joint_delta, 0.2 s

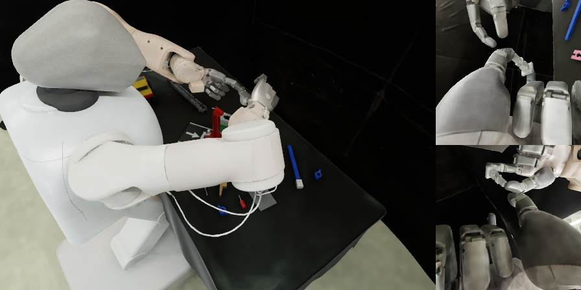R joints 117 -36 -52 100 -30 -48 9, 539 -37 267, 32 79 -52, -94 21 -26, 41, tips -49 -72 200, -45 -121 200, -22 -78 97, -3 -80 91, 16 -85 80. L joints 89 -43 -13 99 19 -33 -7, 532 10 222, 32 -94 -11, 45 25 -86, 40, tips -46 73 197, -46 124 198, -25 78 97, -3 80 93, 15 86 83. Camera -18 -594 950, 36 49 -79, 80 -61 -1

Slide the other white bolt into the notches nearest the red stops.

R522519467482410507525502t500500500i500501500 L500500500500500500500484t500499500i500500500
